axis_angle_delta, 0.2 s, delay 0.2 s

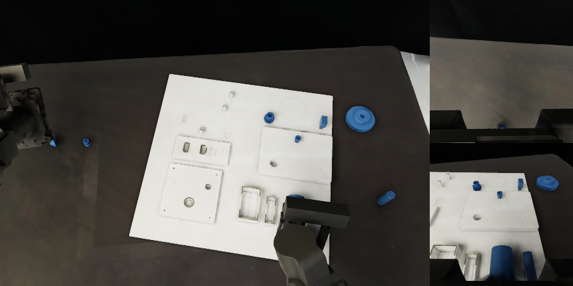R 309 -185 31, 84 -19 -51, -22 -98 1, 29. L 514 301 73, 71 7 -70, 10 -100 0, 29. Camera 154 -14 735, 42 -4 -91, -7 -100 1

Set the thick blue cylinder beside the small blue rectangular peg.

right position: 0.4 1.4 6.1; rotation: 0.04 -0.09 1.00 7.9; gripper: 2.3
left position: -2.3 -3.1 2.9; rotation: -0.08 -0.13 -0.99 12.6; gripper: 5.2
